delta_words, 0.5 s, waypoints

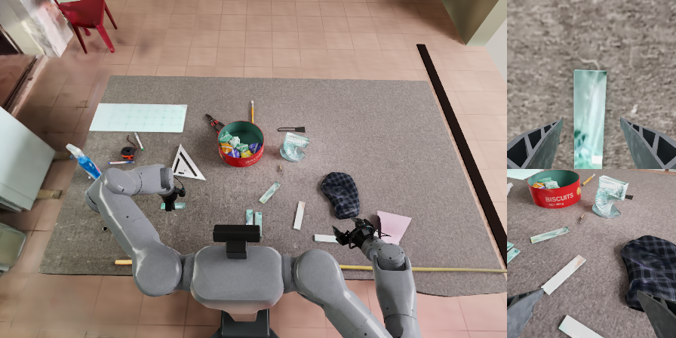R 358 1096 396, -32 59 74, 92 2 39, 82. L -365 1273 552, 1 100 0, 5 0 -100, 50. Camera 1303, 1 86 50, 100 -1 0

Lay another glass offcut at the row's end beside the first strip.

L left 7 down 6 away 1 cw 2 tipleft 1 close 1
